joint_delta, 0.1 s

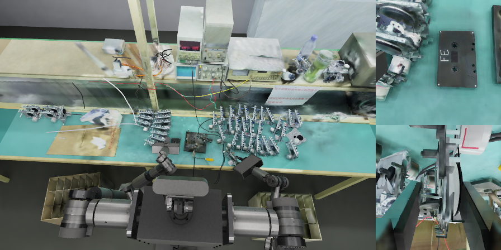R joints 90 -76 -74 -114 49 78 137, 412 -297 82, 63 46 -63, -62 79 -4, 24. L joints -99 -104 156 -113 35 107 -49, 475 122 125, 64 -1 -77, 0 -100 1, 77. Camera -120 -31 1351, 51 3 -86, 6 -100 0

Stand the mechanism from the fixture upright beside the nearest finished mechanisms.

R494501506503505497495481 L500500500500500500500499
